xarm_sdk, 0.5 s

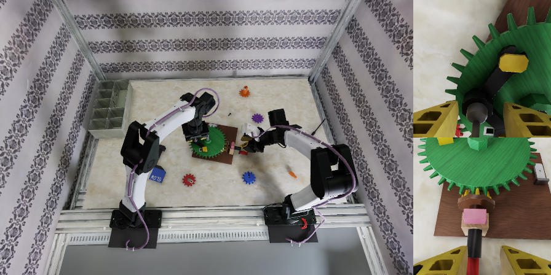R 290 -138 93, 19 75 -64, 98 -21 4, 25. L 315 65 96, 2 1 -100, 22 -98 -1, 36. Camera -177 22 957, 50 0 -87, -2 -100 -1
right.set_servo_cartesian([290.2, -137.9, 93.4, 176.6, -50.3, 80.5])
right.set_gripper_position(231)
left.set_servo_cartesian([314.9, 64.7, 96.5, -179.6, -1.3, 12.7])
left.set_gripper_position(328)

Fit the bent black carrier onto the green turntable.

right.set_servo_cartesian([278.1, -149.0, 77.7, 182.0, -45.5, 76.0])
right.set_gripper_position(221)
left.set_servo_cartesian([310.8, 67.1, 122.7, -179.0, -0.9, 11.7])
left.set_gripper_position(324)
